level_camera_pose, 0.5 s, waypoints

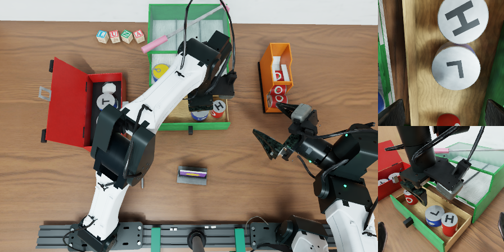R 207 550 204, -72 21 66, 67 -1 74, 94. L 47 678 318, 5 99 9, 8 9 -99, 69. Camera 785, 2 95 32, 100 -3 0
R552637301428521566567499574094 L512669329505599509508509401069

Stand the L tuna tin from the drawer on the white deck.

R552638301428521566567499574094 L514688328500600500503500400068
